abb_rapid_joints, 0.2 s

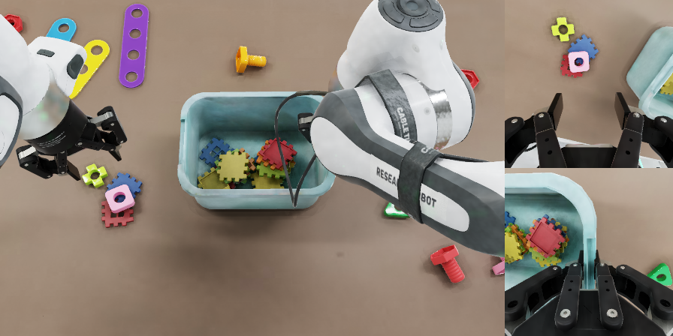R joints 15 9 12 -117 5 129 22, 507 -110 100, -1 12 -99, 6 -99 -12, 14. L joints -12 -19 -8 -137 -13 120 -38, 422 245 170, -1 -15 -99, 46 -88 13, 64. Camera 150 0 856, 38 2 -93, 6 -100 1
T_ROB_R: MoveAbsJ [15.4,8.6,12.5,-117.4,5.3,128.6,22.2], vmax, fine, tool0;
T_ROB_R: g_MoveTo 14.0;
T_ROB_L: MoveAbsJ [-12.2,-18.6,-8.3,-136.9,-12.7,119.6,-38.1], vmax, fine, tool0;
T_ROB_L: g_MoveTo 64.1;

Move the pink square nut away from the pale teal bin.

T_ROB_R: g_MoveTo 0.0;
T_ROB_L: MoveAbsJ [-11.7,-20.2,-7.2,-138.5,-13.6,120.3,-37.5], vmax, fine, tool0;
T_ROB_L: g_MoveTo 64.5;
